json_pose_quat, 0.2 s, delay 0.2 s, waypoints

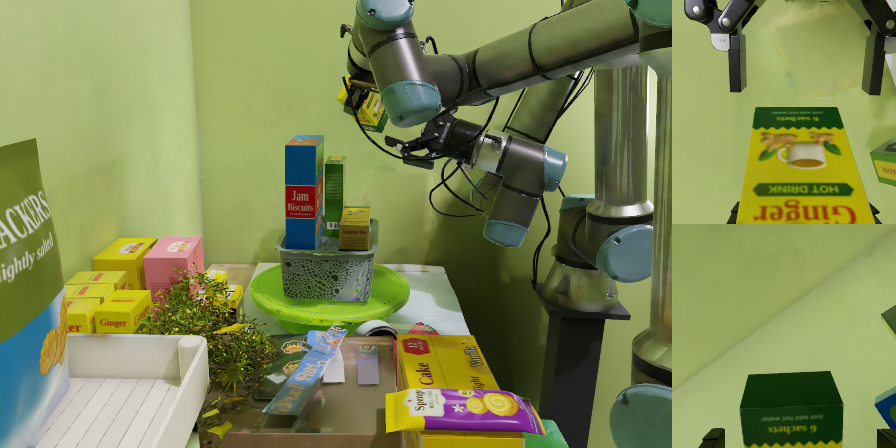R 411 -211 391, 94 -23 26, 34 51 -79, 87. L 474 -179 440, 18 -88 -44, 32 48 -82, 62. Camera 388 923 503, 11 -95 -28, -99 -12 1
{"right": {"position": [0.411, -0.211, 0.391], "rotation": [0.655, -0.214, 0.570, -0.447], "gripper": 0.087}, "left": {"position": [0.474, -0.179, 0.440], "rotation": [0.163, 0.095, 0.844, -0.503], "gripper": 0.062}}

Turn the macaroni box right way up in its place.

{"right": {"position": [0.372, -0.223, 0.284], "rotation": [0.564, -0.158, 0.739, -0.332]}, "left": {"position": [0.466, -0.189, 0.418], "rotation": [0.223, 0.074, 0.892, -0.386]}}
